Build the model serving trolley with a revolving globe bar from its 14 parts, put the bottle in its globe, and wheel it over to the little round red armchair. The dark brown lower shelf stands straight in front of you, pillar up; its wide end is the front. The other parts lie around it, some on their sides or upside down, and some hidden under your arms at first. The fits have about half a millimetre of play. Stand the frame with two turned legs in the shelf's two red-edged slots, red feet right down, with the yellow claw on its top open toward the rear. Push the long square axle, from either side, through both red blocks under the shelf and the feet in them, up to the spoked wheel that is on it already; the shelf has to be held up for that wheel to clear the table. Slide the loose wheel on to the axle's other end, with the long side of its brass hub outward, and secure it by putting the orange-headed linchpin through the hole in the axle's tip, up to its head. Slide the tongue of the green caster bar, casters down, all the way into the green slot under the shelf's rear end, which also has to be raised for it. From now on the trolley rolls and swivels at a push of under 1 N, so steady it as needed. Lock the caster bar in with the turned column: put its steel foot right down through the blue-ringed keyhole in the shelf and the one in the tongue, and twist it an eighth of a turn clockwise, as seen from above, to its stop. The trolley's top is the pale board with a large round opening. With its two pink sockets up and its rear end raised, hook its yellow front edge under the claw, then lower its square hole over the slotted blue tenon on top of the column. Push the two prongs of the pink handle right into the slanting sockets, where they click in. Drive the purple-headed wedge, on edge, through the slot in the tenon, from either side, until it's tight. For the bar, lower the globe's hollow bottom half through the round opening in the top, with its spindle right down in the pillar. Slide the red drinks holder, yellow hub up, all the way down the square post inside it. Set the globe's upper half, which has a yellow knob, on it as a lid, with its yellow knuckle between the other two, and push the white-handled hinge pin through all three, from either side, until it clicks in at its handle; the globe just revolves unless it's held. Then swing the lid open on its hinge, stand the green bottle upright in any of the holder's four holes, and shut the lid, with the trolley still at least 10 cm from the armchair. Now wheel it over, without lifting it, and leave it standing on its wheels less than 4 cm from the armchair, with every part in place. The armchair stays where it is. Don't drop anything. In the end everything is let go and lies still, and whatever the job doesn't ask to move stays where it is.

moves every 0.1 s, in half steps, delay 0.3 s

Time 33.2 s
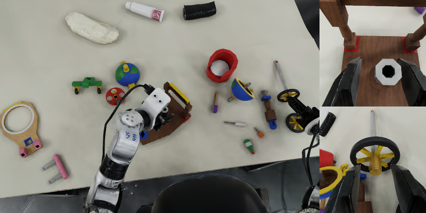C568 R599666325476542587571569486035e586633250 L507663316558563551567499425043e468645254

L508500499
L506500499
hold
L500498500500500500491
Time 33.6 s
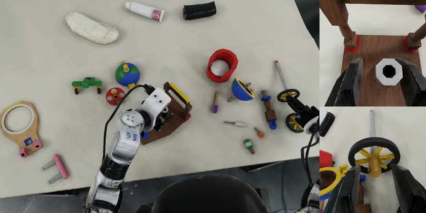C568 R598667326476542587571569485035e586633251 L507664316557564551567500426040e468645255

L500498500500500500491
L500500500500500500495
hold
hold
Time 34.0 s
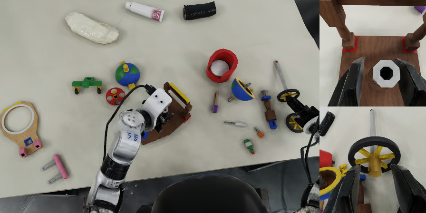C568 R598667326476543587571569485035e586633251 L507664316557564551567500426034e468645255

hold
R500500500500500500489
R500500500500500500489
R500500500500500500494
hold
